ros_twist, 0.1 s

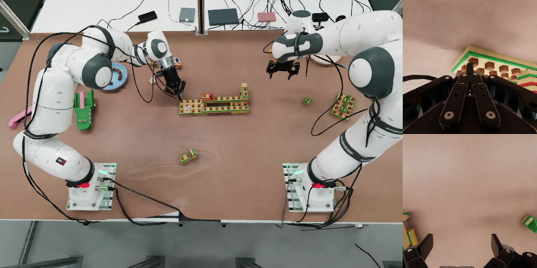R 486 -409 139, -7 -3 -100, -14 -99 4, 88. L 433 117 40, -61 -31 -73, 46 -89 -1, 0. Camera -268 -27 1087, 42 2 -91, 0 -100 -2

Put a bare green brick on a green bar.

right_twist: {linear: {x: -0.088, y: -0.382, z: -0.050}, angular: {x: -0.02, y: 0.14, z: -0.40}}
right_gripper: {position: 0.088}
left_twist: {linear: {x: 0.000, y: 0.000, z: 0.000}, angular: {x: 0.00, y: 0.00, z: 0.00}}
left_gripper: {position: 0.000}
